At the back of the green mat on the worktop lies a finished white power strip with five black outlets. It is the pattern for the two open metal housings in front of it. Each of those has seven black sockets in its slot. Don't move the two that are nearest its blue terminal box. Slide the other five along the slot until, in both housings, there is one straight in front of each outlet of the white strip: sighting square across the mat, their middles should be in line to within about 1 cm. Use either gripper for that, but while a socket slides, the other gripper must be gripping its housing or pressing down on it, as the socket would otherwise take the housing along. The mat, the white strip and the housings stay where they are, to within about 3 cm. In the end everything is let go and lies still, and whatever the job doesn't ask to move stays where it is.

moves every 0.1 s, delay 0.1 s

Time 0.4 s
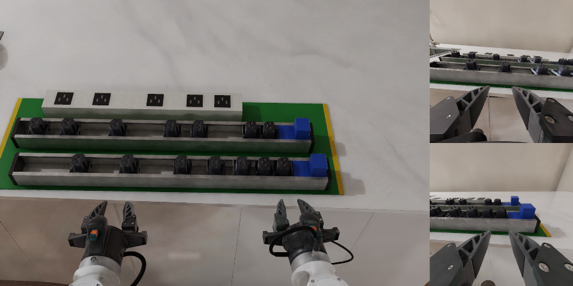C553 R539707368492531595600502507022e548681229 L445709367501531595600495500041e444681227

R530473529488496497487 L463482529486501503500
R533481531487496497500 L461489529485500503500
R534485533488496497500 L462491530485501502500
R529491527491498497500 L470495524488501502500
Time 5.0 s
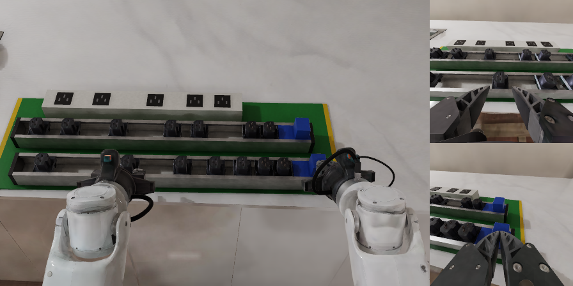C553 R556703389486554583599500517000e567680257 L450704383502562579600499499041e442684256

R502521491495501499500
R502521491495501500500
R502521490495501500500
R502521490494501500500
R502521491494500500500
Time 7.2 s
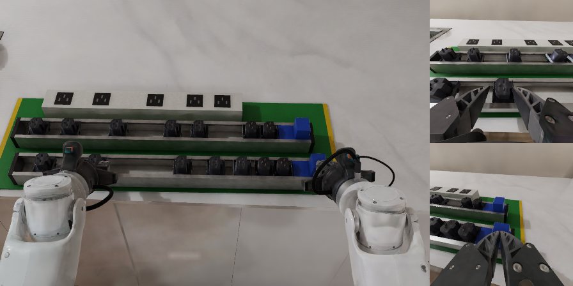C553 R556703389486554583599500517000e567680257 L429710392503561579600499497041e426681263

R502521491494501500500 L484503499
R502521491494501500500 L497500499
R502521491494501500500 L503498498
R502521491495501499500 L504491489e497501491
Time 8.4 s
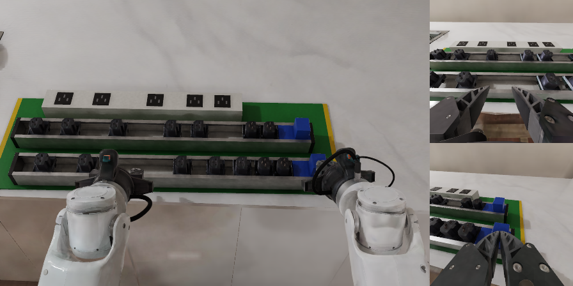C553 R556703389486554583599500517000e567680257 L452703382500561579600501500041e439684257

R502521491494501500500 L571502500
R502521491494501500500 L557502499
R502521491494501500500 L541501499
R502521491494501500500 L519502500
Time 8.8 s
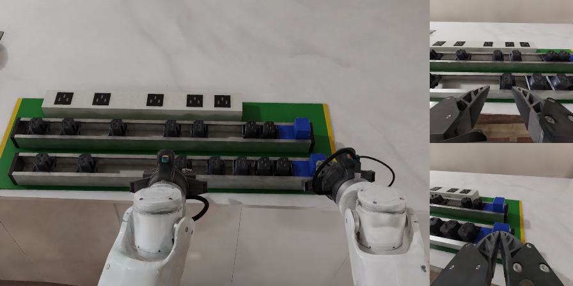C553 R556703389486554583599500517000e567680257 L475703382501561579600500499041e452684259

R502521491495501500500 L507501500
R502521491495501500500
R502521491494501499500
R502521491494501499500
R502521491494501500500
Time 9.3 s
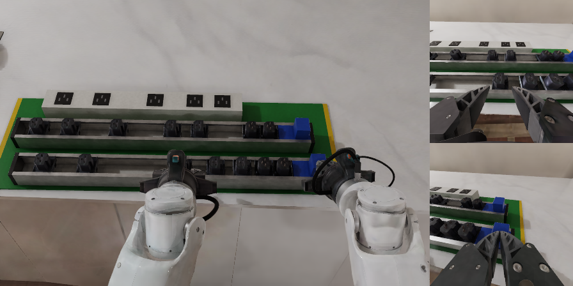C553 R556703389486554583599500517000e567680257 L480703382501561579600500498041e454683259

R502521491495501500500
R502521491495501499500
R502521491495501499500
R502521490494500500500 L501510510
R502521490494500500500 L501518521
R502521491494501500500 L499518522
R502521491495501499500 L497514518
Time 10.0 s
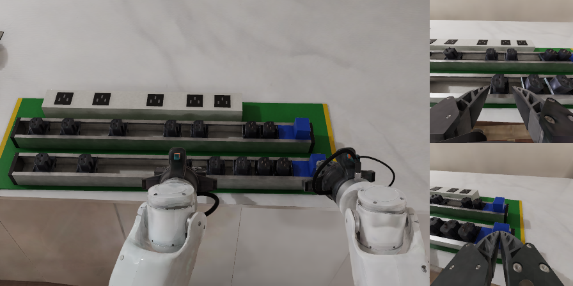C553 R556703389486554583599500517000e567680257 L480707386501562579600500499041e454683262

R502521491495501499500 L491508510
R502521491495501500500 L485503504
R502521491494501500500 L477500502
R502521491494501500500 L469500501
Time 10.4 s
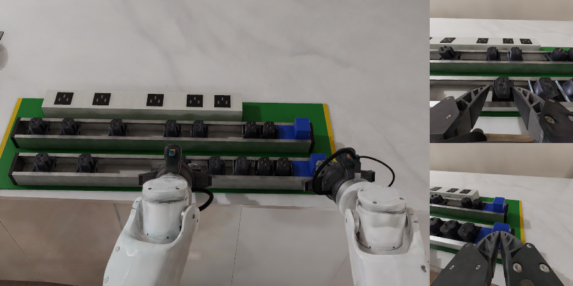C553 R556703389486554583599500517000e567680257 L477711391503562579600499498041e451682266

R502521491494501500500 L465500500
R502521491495501499500 L466501500e474501498
R502521491495501499500 L466501500e473500498
R502521491494501500500 L465500500
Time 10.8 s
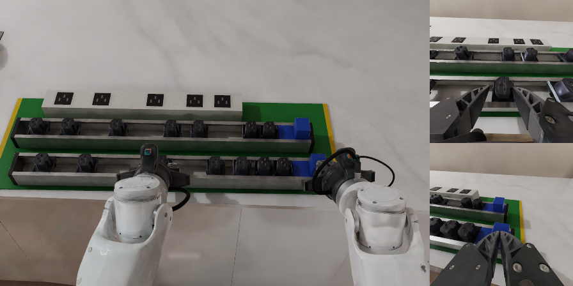C553 R556703389486554583599500517000e567680257 L466711391503562579600498498041e443683266

R502521490494501500500 L476500500
R502521490494501500500 L484500500
R502521491494501499500 L498498499
R502521491495500499500 L503496498
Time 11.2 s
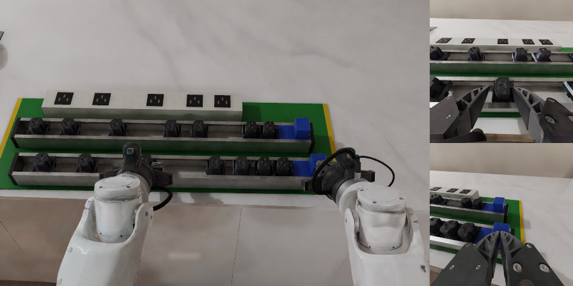C553 R556703389486554583599500517000e567680257 L458711392502562579600499498041e438683265

R502521490495500500500 L505489489
R502521490494501500500 L506485479e496503485
R502521491494501500500 L516486477e501503484
R502521491494501500500 L526488478
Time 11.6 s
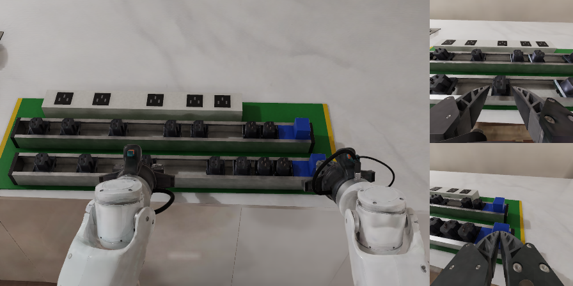C553 R556703389486554583599500517000e567680257 L460706386500562579600500499041e439683262

R502521490494501500500 L549494487
R502521490494501500500 L561499495
R502521491494501500500 L570501499
R502521491494501499500 L568500500
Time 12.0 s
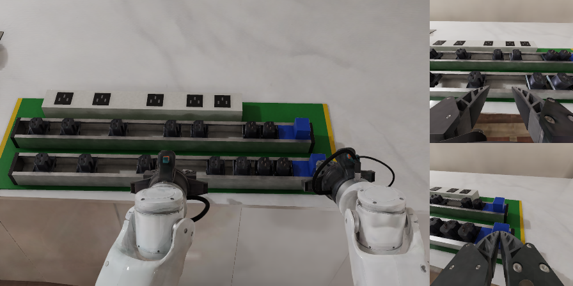C553 R556703389486554583599500517000e567680257 L479704382500562579600500499041e449683261

R502521491494501499500 L554500500
R502521490495501500500 L539501499e514495509
R502521490495501500500 L518501500e502498507
R502521491494501500500 L507499500
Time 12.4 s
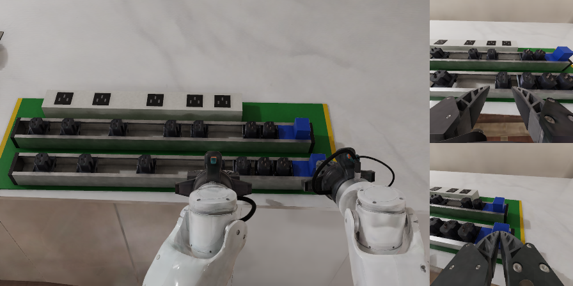C553 R556703389486554583599500517000e567680257 L498704382501562579600500499041e460681264

R502521491494500499500
R502521491494500499500
R502521491494501500500
R502521491495501500500
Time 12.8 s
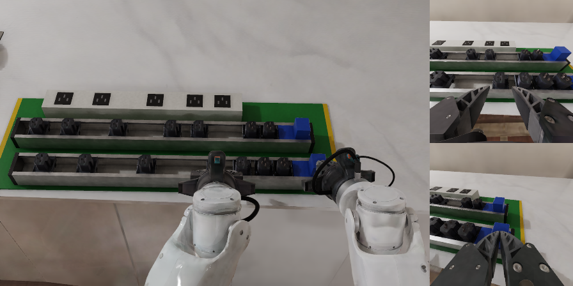C553 R556703389486554583599500517000e567680257 L499704382501562579600500499041e460681265

R502521491495501500500
R502521491495501500500
R502521491494501500500 L500509511
R502521491494501499500 L500517521
R502521491494501499500 L497518522
R502521491495501500500 L497514519
R502521491495501500500 L491508511
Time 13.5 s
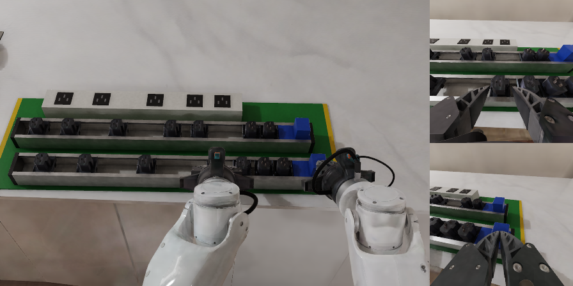C553 R556703389486554583599500517000e567680257 L499709388501561579600500499041e459680269

R502521491495501500500 L485504504
R502521491494500499500 L477501501e481503500
R502521491494500499500 L470501501e477504499
R502521491494501500500 L465501501
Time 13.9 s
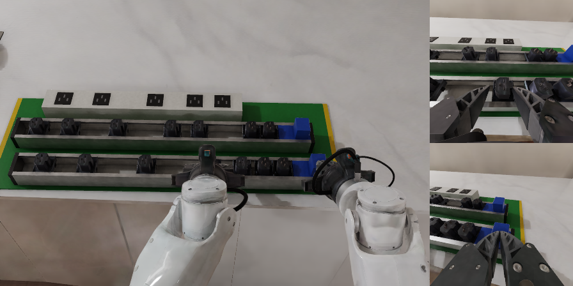C553 R556703389486554583599500517000e567680257 L493711391503562579600498498041e454680271

R502521491495501500500 L467501500
R502521491495501500500 L476502500
R502521491494501500500 L485502500
R502521491494501500500 L497500499
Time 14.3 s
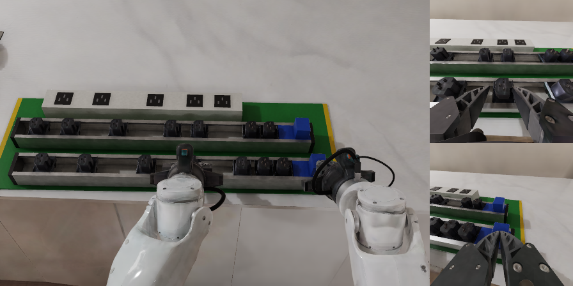C553 R556703389486554583599500517000e567680257 L484710391502561579600499498041e448681270

R502521491494501500500 L503498499
R502521491495501500500 L505491489
R502521491495501500500 L505484480e497504488
R502521491494501499500 L517485477e503503488
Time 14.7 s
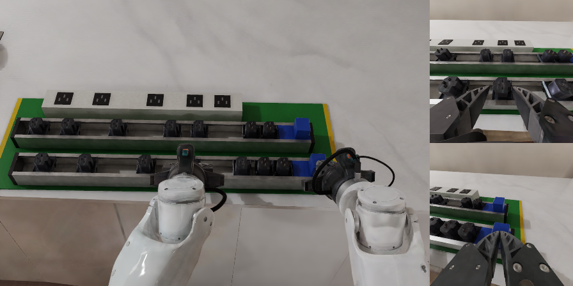C553 R556703389486554583599500517000e567680257 L484708388501562579600500499041e449682269

R502521491494501499500 L528488479
R502521491495501500500 L552495486
R502521491495501500500 L567500495
R502521491495501500500 L560502499
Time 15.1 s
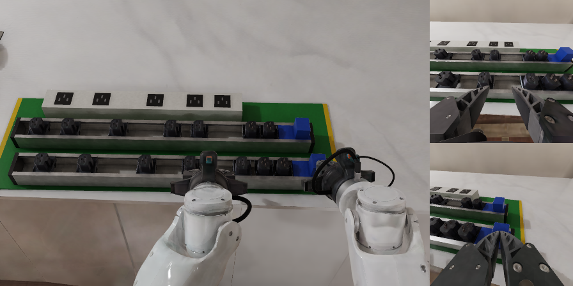C553 R556703389486554583599500517000e567680257 L499704382500561579600500500041e456681266

R502521491494501499500 L542501500
R502521491494501499500 L519501501
R502521491494500499500 L507500500e499498506
R502521491495500500500 Le495500504
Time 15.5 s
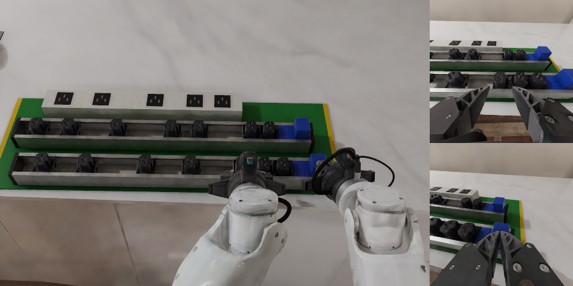C553 R556703389486554583599500517000e567680257 L513704381502562579600499499041e465678269

R502521491495501500500
R502521491494501500500
R502521491494501500500
R502521490494501500500
R502521490495501500500
R502521491495501499500 L499504505
R502521491494501499500 L499507509
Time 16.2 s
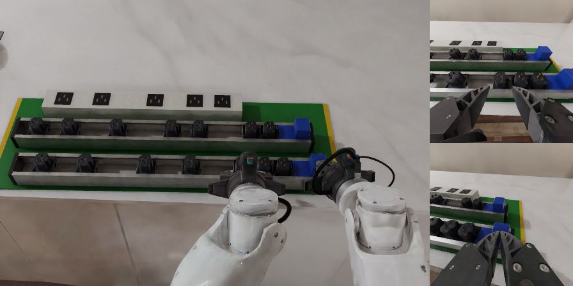C553 R556703389486554583599500517000e567680257 L513704382501562579600500499041e464678271

R502521490494501499500 L499509513
R502521490494501500500 L500509515
R502521491494501500500 L499511516e494494517
R502521491494500500500 L499512516e494494518
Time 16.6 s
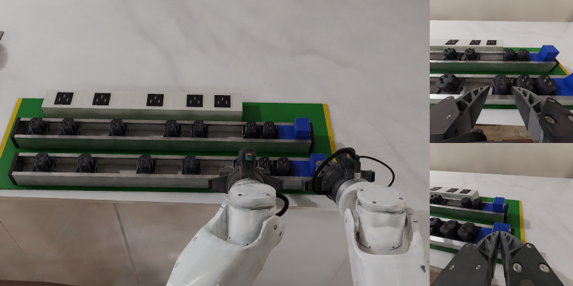C553 R556703389486554583599500517000e567680257 L513707386501561579600500499041e464677274

R502521491495500500500 L490507511
R502521491495501500500 L486502504
R502521490494501499500 L481501501
R502521490494501499500e505499496 L476503501
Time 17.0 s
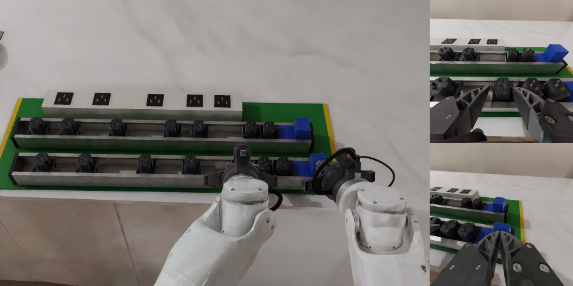C553 R556703389486554583599500517000e567680257 L510710391502561579600499498041e460676278

R502521491494501499500 L475503500
R502521491495500499500 L475503499
R502521491495500500500 L481503499
R502521491495501500500 L487503499
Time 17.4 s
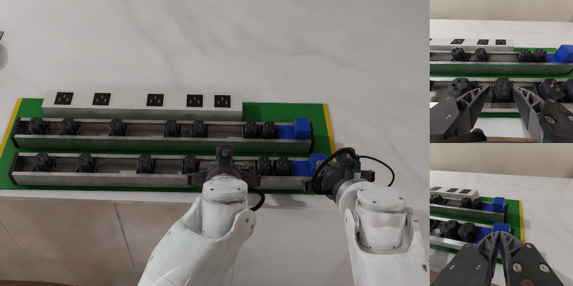C553 R556703389486554583599500517000e568679257 L502710391502561579600499498041e455678277

R502521491494501500500 L497500499
R502521490494501500500 L504498499
R502521490494501499500 L505491489
R502521490494501499500 L505484480
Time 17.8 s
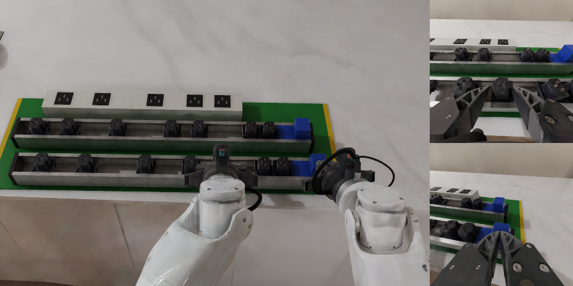C553 R556703389486554583599500517000e568679257 L501710391501561579600500499041e454678276

R501510495495500500500 L504485476
R500499500495500500500e506496508 L503488477
R500494499496501499500e508496506 L497491495
R501489498 L493493512499500500500e494496514
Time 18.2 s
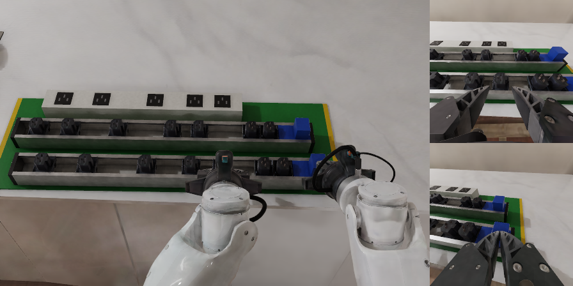C553 R556703388487558580599501516000e569679259 L502704383501562579600500499041e455680271

R497487509499499500500 L484493531498500500500e492490530
R496489521499500500500 L478492543497500501500
R491490541498500499500 L474496548497499501500
R487493555496500499500 L475500548497499500500
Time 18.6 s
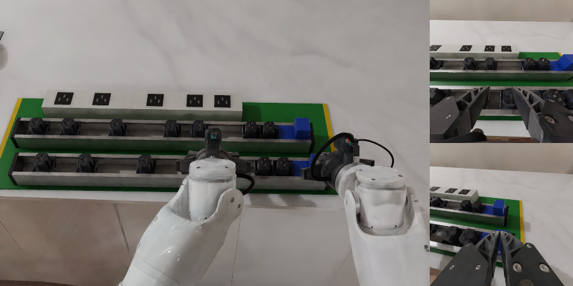C553 R555700393487561578599500516000e570677265 L496702395502564576600500498041e453676281

R488492549 L480504536
R491494537499500500500 L485504526499500501500
R495499518 L494504512
R497497507 L497500504
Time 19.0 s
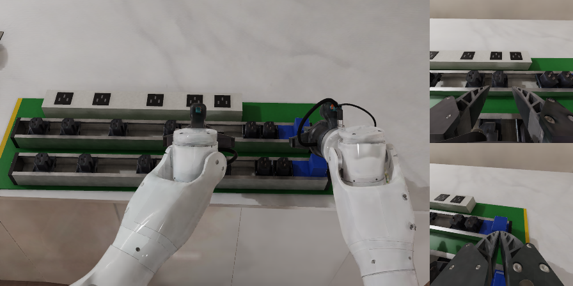C553 R552699409488564576599500516000e566672282 L490704408501566575600500498041e451670291

R499499501
hold
hold
R498505508 L502504504
R497510516 L502507508
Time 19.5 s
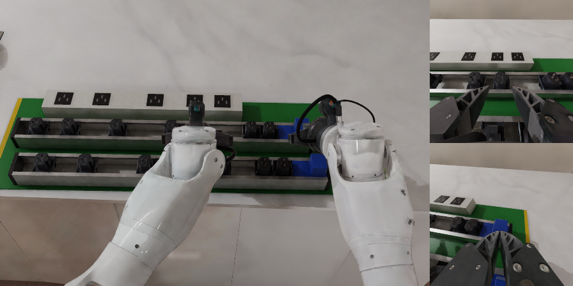C553 R551699411488564576599500516000e566671284 L489704409501567575600501498041e451669293

R496510515 L501507508
R497508511 L501505507
R499509502 L501506507
R500511495 L500507508
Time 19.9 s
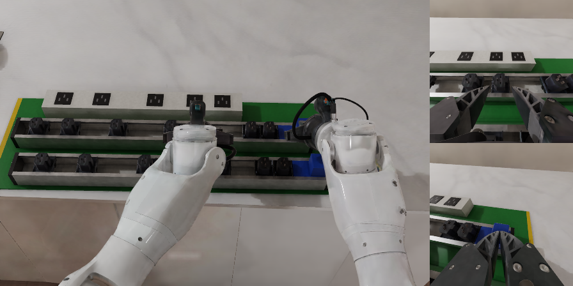C553 R551703416488564576599500516000e564669288 L489707412501567575600500498041e451667295

R501515492 L501510511
R502520489 L502512514
R502524486 L508508509
R503529484496500499500 L514503503
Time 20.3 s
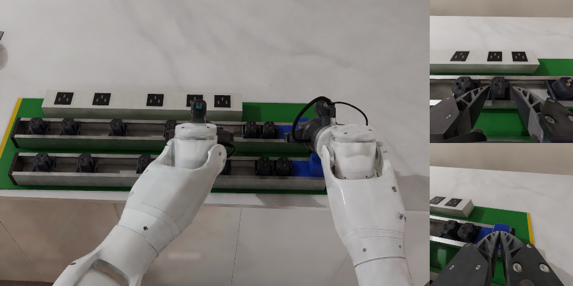C553 R550703416487561578599500517000e564670286 L490711417501567575600500498041e453664298

R503529485495500499500e506503492 L523500500
R503528485493501499500 L529500499
R503525487493501499500 L533500499
R502522490493500499500 L531500499
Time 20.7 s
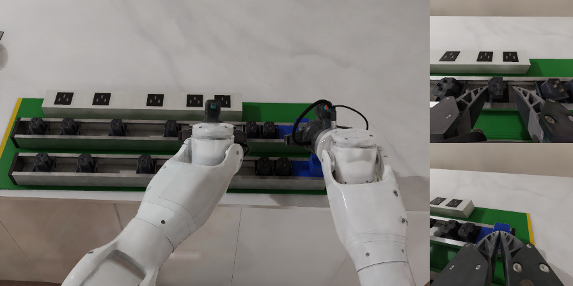C553 R550703415487559580599500516000e565671285 L498711417500567575600501499041e459660300

R502522490493500499500 L522499499
R502523490494500499500 L513499499
R502523489494501499500 L502497499
R502523489494501499500 L497495499
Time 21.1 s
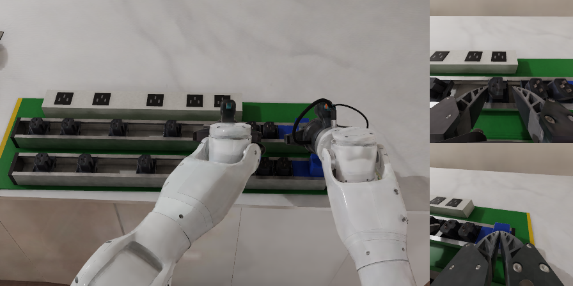C553 R550703415487560579599500517000e566670285 L505711417500567574600501499041e464657301

R502523490494500499500e505500497 L496489490
R502523489494500499500e506500497 L495485480
R502523489495500498500 L490485478e480523484
R502523489495500499500 L482487480e476521485
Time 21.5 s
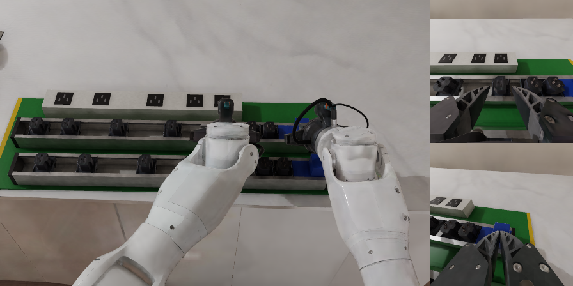C553 R550703415487560579599500517000e567670286 L502706412501567574600501498041e460663298

R502523489495500499500 L466493489
R502523490494501499500 L457499496
R502523490494501499500 L448502501
R502523489494500499500 L450501500
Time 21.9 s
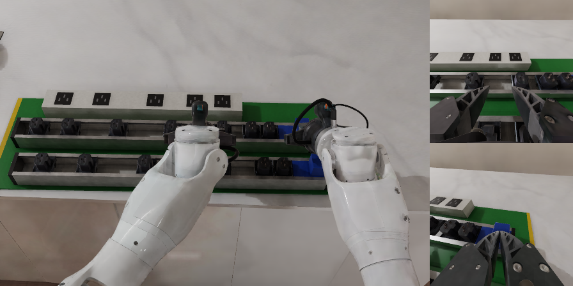C553 R550703415487560579599500516000e567670285 L488703409501567575600501498041e448669293

R502523489494500499500 L461501500
R502523489495500499500 L472501500
R502523490495500499500 L488501499
R502523489494500499500 L496501499e493499501
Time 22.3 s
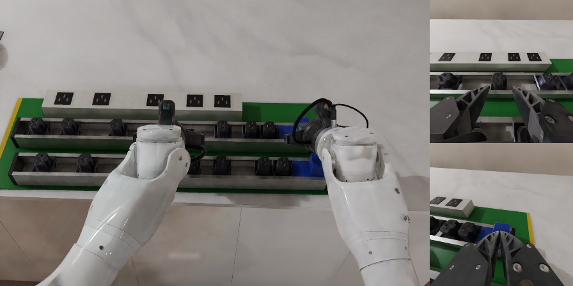C553 R550703415487560579599500517000e567670286 L473703409501566575600501498041e438670291

R502523489494501499500 L501501498e495499501
R502523489494501499500 L498498500
R502523489494500499500e504500497 L500498501
R502523489494500499500e504500497
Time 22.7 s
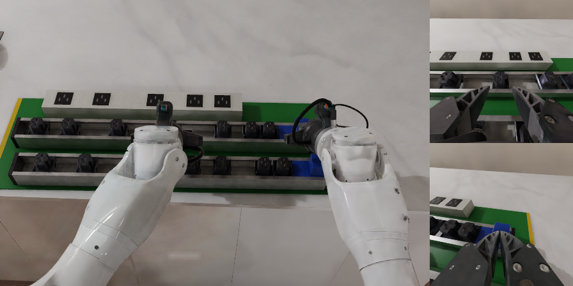C553 R550703415487560579599500516000e567670286 L473704409501567574600501498041e437670291

R502523490495500499500
R502523490495501499500
R502523490495501499500
R502523489494500499500
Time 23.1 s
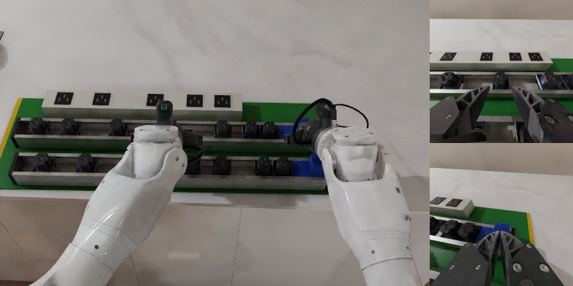C553 R550703415487560579599500516000e568669286 L473703409501567575600501498041e437670292

R502523489494500499500
R502523489494500499500
R502523489494500499500 L500509510
R502523489494500499500 L501518520
R502523489494500499500 L500519519
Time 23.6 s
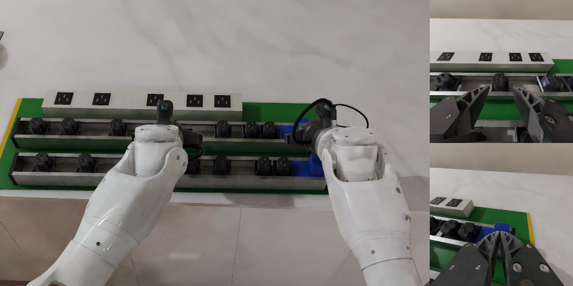C553 R550703415487560579599500517000e568669286 L473706412501566575600500498041e437669293

R502523489494501499500 L501515516
R502523490494501499500 L508508509
R502523489494500499500 L514503503
R502523489495500499500 L521500500
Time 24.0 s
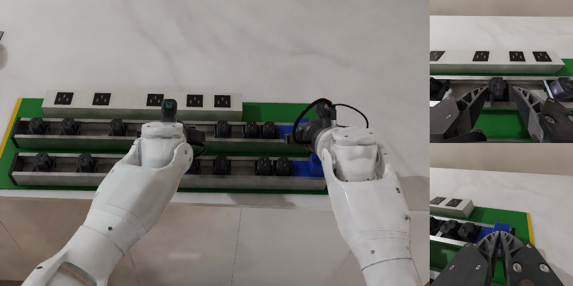C553 R550703415487560579599500516000e568669286 L475711417500567575600501499041e441665298

R502523490495500499500 L527500499
R502523490494500499500 L529500499
R502523489494500499500 L528500499
R502523489494501499500 L520500499
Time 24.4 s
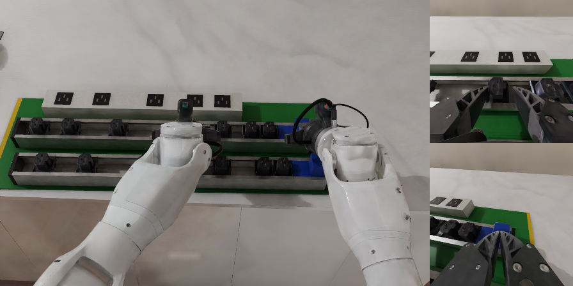C553 R550703415486560579599501517000e568669286 L484711417500567575600501499041e446664299

R502523489495501499500 L513500499
R502523489495500499500 L503498499
R502523489495500499500 L499495499
R502523489494500499500 L497488489
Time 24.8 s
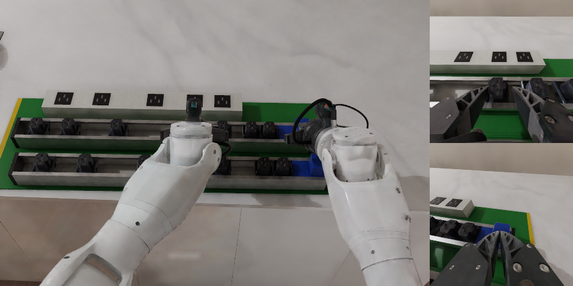C553 R550703415487560579599500516000e568669286 L487710417500567575600501498041e449663299

R502523489494500499500 L496484480
R502523489494500499500 L488485478
R502523489494500499500 L479487480
R502523489494501499500 L461494489
